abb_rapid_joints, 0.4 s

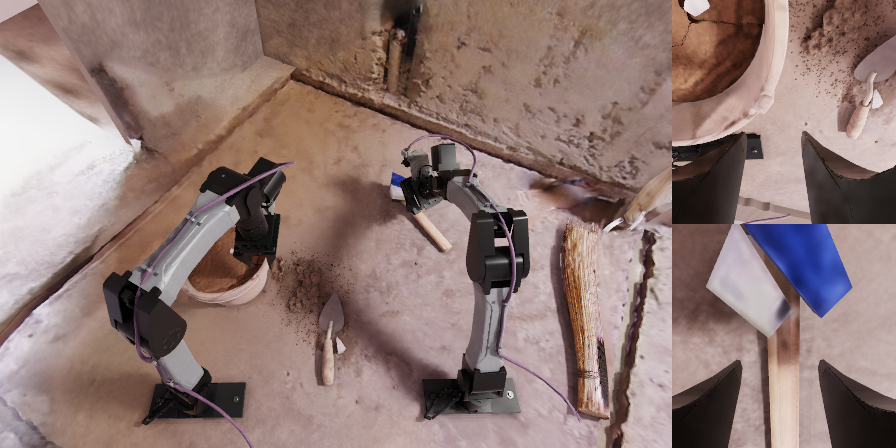R joints 3 124 96 -29 -16 -23, 514 -245 60, 51 31 -80, 52 -85 0, 57. L joints -29 98 100 -86 -3 -27, 251 160 207, 12 -1 -99, -4 -100 0, 40. Camera -161 -7 965, 56 0 -83, -1 -100 -1
T_ROB_R: MoveAbsJ [3.4,124.1,96.2,-28.8,-16.4,-22.9], vmax, fine, tool0;
T_ROB_R: g_MoveTo 57.4;
T_ROB_L: MoveAbsJ [-29.5,97.6,100.2,-86.2,-3.1,-27.0], vmax, fine, tool0;
T_ROB_L: g_MoveTo 40.2;

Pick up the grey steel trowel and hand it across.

T_ROB_R: MoveAbsJ [5.0,114.6,88.9,-24.9,-15.2,-20.2], vmax, fine, tool0;
T_ROB_R: g_MoveTo 58.2;
T_ROB_L: MoveAbsJ [-39.6,95.3,93.1,-83.7,-4.1,-38.9], vmax, fine, tool0;
T_ROB_L: g_MoveTo 48.9;
